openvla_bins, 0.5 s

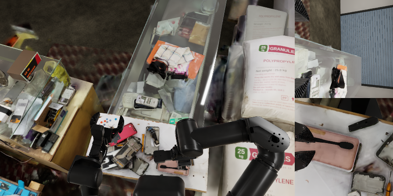R 156 322 1062, 2 48 88, -9 -87 48, 17. L -184 77 1098, 15 -72 68, 99 14 -7, 105. Camera 1134, -2 -48 -87

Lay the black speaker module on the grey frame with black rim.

159 98 142 126 94 67 60 128 128 128 128 128 128 255
